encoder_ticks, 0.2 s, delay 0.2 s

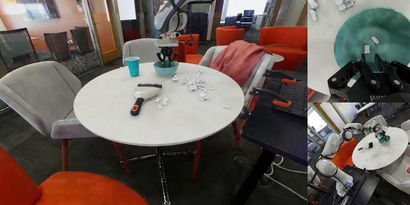R joints 1 69 -14 -61 15 130 43, 757 -112 52, 1 -3 -100, 85 53 -1, 30. Camera 175 616 347, 60 -59 -54, -73 -68 -6
2057,2835,1887,1352,2215,3527,2536,30

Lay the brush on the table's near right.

2042,2866,1901,1388,2224,3519,2528,30
